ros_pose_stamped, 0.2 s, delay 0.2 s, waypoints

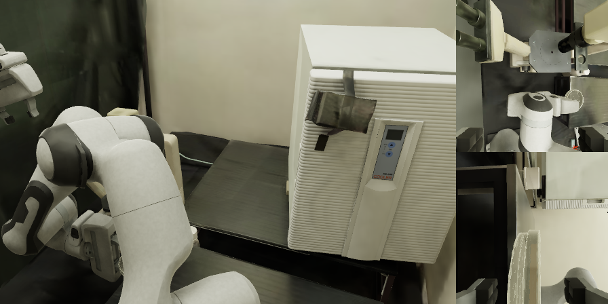R 238 3 166, -3 -100 -6, 0 -6 100, 56. L 302 301 483, 0 -35 -94, 0 -94 35, 78. Camera -312 -458 847, 82 29 -49, 33 -94 0
right_pose: {position: {x: 0.2376, y: 0.0027, z: 0.1658}, orientation: {x: 0.729, y: -0.011, z: -0.011, w: 0.684}}
right_gripper: {position: 0.0558}
left_pose: {position: {x: 0.3019, y: 0.3013, z: 0.4825}, orientation: {x: 0.984, y: 0.000, z: 0.000, w: 0.176}}
left_gripper: {position: 0.0779}

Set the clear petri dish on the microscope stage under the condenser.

right_pose: {position: {x: 0.2358, y: 0.0047, z: 0.1647}, orientation: {x: 0.730, y: -0.012, z: -0.009, w: 0.683}}
right_gripper: {position: 0.0555}
left_pose: {position: {x: 0.3019, y: 0.3015, z: 0.4833}, orientation: {x: 0.985, y: 0.000, z: -0.001, w: 0.175}}
left_gripper: {position: 0.0780}
